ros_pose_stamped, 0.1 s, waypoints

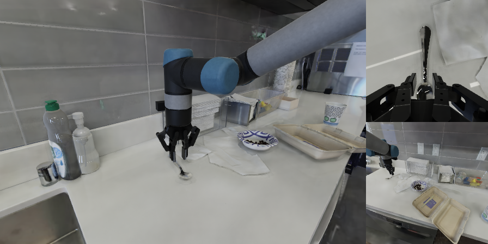R 609 200 53, 0 0 -100, -27 -96 0, 28. Camera 228 491 341, 73 -59 -35, -63 -78 0
pose: {position: {x: 0.6089, y: 0.1998, z: 0.0528}, orientation: {x: 0.991, y: -0.134, z: 0.001, w: 0.001}}
gripper: {position: 0.0278}

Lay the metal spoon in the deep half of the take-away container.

pose: {position: {x: 0.6079, y: 0.1998, z: 0.0426}, orientation: {x: 0.991, y: -0.134, z: 0.000, w: 0.001}}
gripper: {position: 0.0280}
